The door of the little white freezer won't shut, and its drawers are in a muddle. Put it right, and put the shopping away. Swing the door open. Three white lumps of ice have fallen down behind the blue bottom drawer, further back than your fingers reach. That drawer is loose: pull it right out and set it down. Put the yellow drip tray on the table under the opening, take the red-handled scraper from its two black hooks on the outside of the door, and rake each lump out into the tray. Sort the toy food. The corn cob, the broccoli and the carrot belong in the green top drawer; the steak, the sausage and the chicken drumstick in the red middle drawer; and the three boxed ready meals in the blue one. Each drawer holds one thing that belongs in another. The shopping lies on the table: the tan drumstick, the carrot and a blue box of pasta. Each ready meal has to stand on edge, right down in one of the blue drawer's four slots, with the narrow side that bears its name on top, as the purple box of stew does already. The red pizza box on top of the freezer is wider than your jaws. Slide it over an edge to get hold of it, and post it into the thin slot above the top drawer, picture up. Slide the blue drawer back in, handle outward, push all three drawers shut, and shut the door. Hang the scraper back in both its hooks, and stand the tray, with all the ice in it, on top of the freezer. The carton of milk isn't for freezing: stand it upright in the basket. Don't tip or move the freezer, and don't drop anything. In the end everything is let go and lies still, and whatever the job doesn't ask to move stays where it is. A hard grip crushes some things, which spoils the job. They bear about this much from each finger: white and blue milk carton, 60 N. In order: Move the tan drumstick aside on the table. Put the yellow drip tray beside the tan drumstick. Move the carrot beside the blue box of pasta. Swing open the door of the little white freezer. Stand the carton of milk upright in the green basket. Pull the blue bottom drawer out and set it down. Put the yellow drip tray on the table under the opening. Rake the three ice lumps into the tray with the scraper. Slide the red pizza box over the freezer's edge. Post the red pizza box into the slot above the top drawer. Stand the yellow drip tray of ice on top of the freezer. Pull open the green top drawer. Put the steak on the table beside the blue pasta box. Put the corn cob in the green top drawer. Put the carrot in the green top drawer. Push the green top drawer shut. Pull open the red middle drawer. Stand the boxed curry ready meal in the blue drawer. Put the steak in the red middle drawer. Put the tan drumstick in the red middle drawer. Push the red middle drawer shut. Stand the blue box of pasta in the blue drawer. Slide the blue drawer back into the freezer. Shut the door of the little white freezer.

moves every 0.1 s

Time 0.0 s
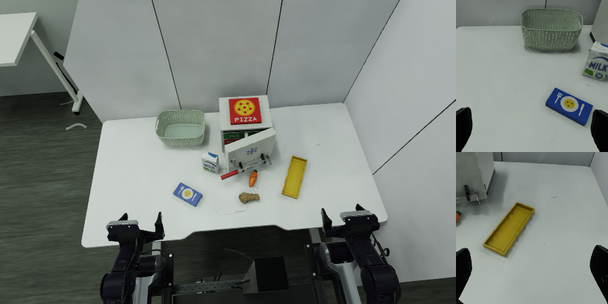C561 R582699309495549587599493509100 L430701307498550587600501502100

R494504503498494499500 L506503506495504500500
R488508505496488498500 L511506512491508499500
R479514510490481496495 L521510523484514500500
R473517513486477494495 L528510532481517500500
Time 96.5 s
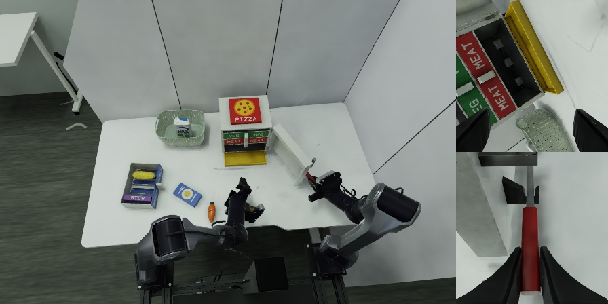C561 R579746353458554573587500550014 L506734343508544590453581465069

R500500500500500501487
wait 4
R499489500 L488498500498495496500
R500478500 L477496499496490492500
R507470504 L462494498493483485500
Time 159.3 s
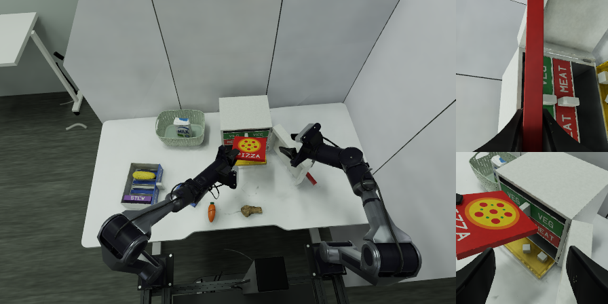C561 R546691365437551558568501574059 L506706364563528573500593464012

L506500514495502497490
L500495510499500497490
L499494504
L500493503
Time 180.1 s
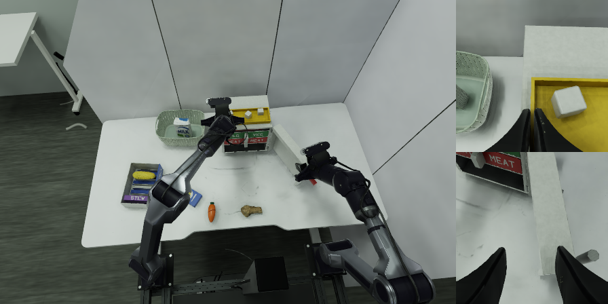C561 R561704351471574561591501542041 L492706402497572569600500505003

L500499503
L500499502
L500499502
L500499502500501500516
L500499502500501500516
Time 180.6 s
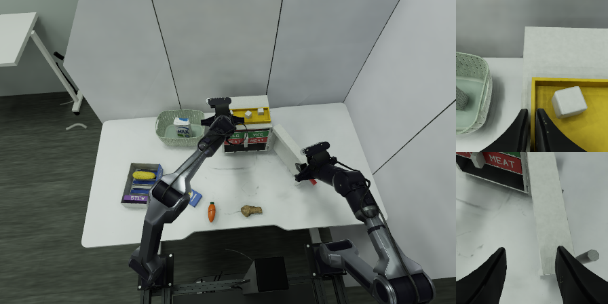C561 R561704351471574561591501542041 L491706403497572569600500505012

L500499502500501500511
hold
L502498500
L502498500
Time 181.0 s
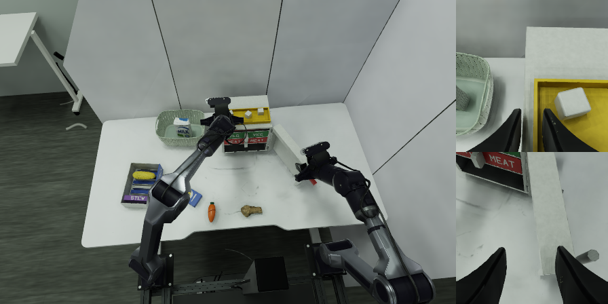C561 R561704351471574561591501542041 L491707403497572569600500504017

L502498500
L501498500
hold
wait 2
R489498507500503500500 L500487494
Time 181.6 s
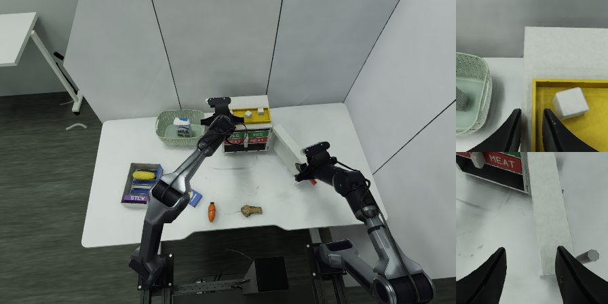C561 R561704351471574561591501542041 L491707403497572569600500504017

R478497515500506500500 L500476487
R464494528500511501500 L488474472500502500505
R455492538501513501500 L477475460500504500505
R449496542501515501500 L466488451499507501509
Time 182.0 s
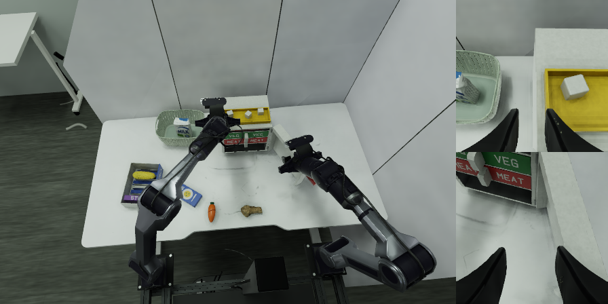C561 R547703359478575563594500533041 L487699394499572569600500501023

R447502543501516501500 L461501449499510501507
R448510542500516501495 L456508448499511501511
R450517540500516500495 L454510449499511500508
R454523538500515500500 L454508449500511500511
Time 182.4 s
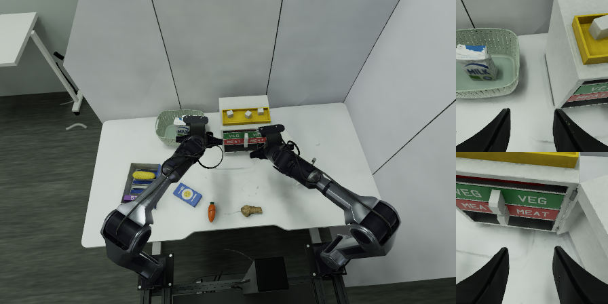C561 R528707372487574566598501518036 L472700376507573568599501490037

R456525535500514500500 L454508449500511500507
R466522529500512499500 L454509449500511500510
R474518522500510499500 L454510448499512500507
R488510513500506499500 L457510450499512501505
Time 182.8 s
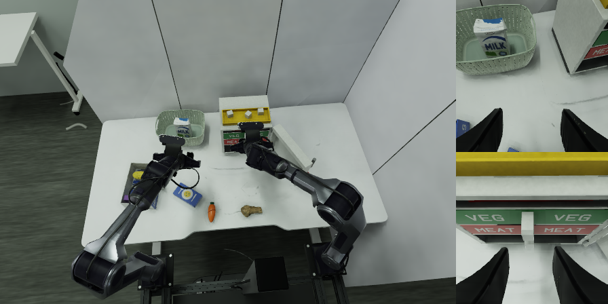C561 R515715380494574567600501507036 L456702359515574566597500478048

R497504507500504499500 L459510451499511501500
R502500503 L468508459499509500500
R503499502 L475508465498508500500
R503500502 L488508477497506500500
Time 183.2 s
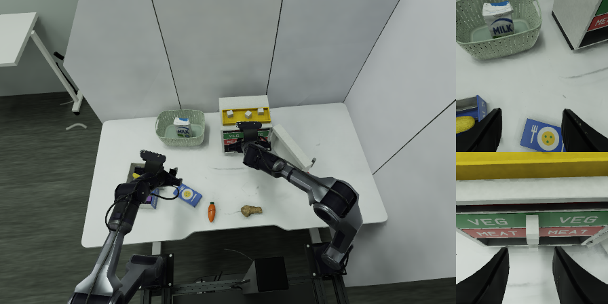C561 R515715381495574567600502505036 L445703347521573565595501469049

R503501502 L496507487497504500500
R502501501 L501506492497502500500
L501506493
L501506494
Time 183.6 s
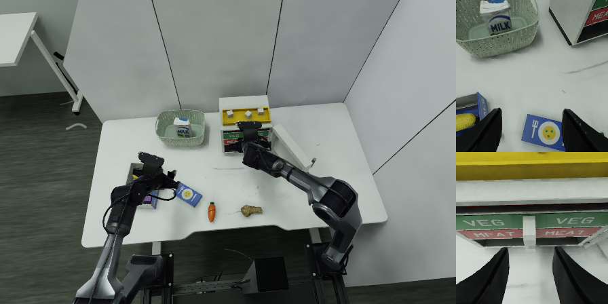C561 R515715382497574567600500504036 L445703346522573565594501467049

L501506494
L500505495
L500503497
L500502499
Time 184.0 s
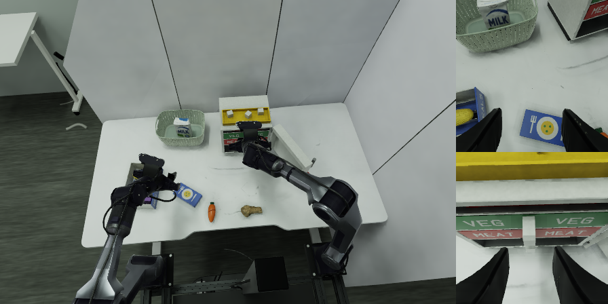C561 R515715382497574567600500504036 L445704344522574563594500466049

L500501500
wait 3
R499508508
R499516516
R499521521
